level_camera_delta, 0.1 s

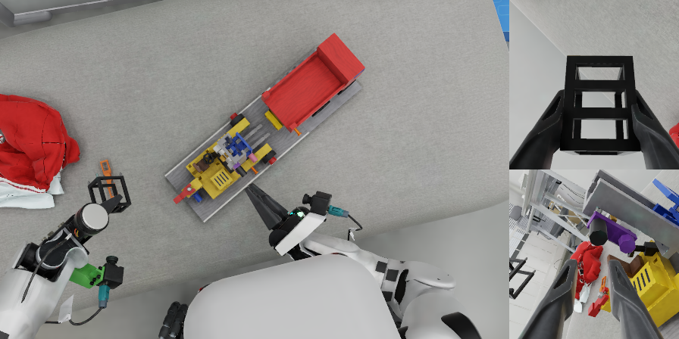R 11 904 46, -65 -1 76, 37 87 34, 19. L -215 845 16, 43 72 54, -63 67 -40, 34. Camera 1023, 1 100 9, 100 -1 0

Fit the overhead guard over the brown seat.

R500500500500500500501 L500500501500499500466
